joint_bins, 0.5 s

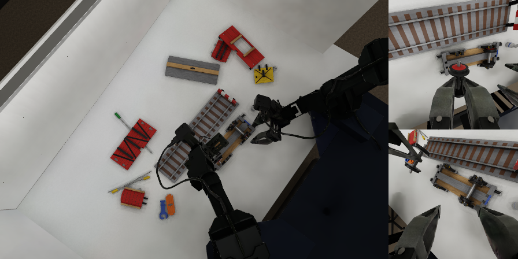R joints 48 -4 74 -15 -21 48, 159 -69 92, 34 56 -75, 39 -81 -43, 69. L joints -32 4 40 -24 44 -3, 230 82 117, -9 -28 -96, -21 -93 29, 8. Camera 177 251 1280, 13 -17 -98, -80 -60 0

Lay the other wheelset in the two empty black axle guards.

128 128 128 128 128 128 255 120 136 134 105 104 132 0
